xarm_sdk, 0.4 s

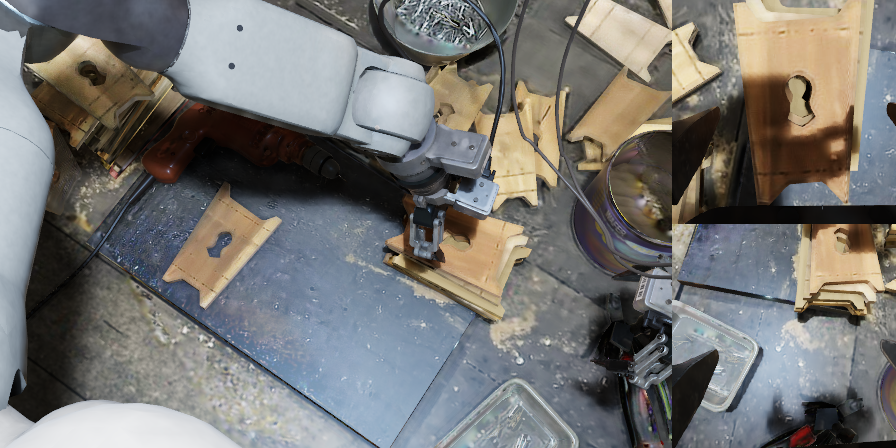R 441 -141 242, -14 52 -84, 97 26 0, 100. L 475 62 143, 9 -37 -92, -98 -22 0, 100. Camera 114 5 1186, 25 17 -95, 57 -82 0
right.set_servo_cartesian([441.1, -140.5, 241.8, 179.8, -32.7, 105.3])
right.set_gripper_position(841)
left.set_servo_cartesian([474.8, 61.7, 143.0, -179.8, -22.5, -77.6])
left.set_gripper_position(842)

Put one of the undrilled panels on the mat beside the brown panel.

right.set_servo_cartesian([441.1, -140.3, 242.0, 179.8, -32.6, 105.3])
right.set_gripper_position(850)
left.set_servo_cartesian([474.1, 62.9, 112.3, -179.9, -22.3, -77.5])
left.set_gripper_position(850)
